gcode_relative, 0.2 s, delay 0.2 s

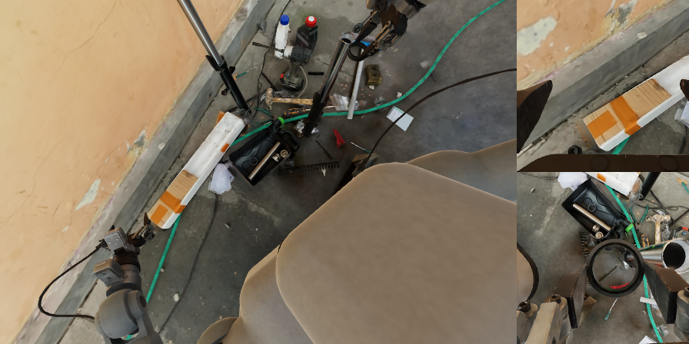R 319 -403 671, 21 26 -94, 78 -63 0, 50. L 425 328 378, 79 -23 -57, -27 -96 1, 101. Camera 121 65 1198, 20 -16 -96, -62 -78 0

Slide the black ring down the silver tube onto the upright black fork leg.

T1 G91 G1 X13.7 Y-9.9 Z-9.8 A-0.3 B0.1 C-0.1 S39.2
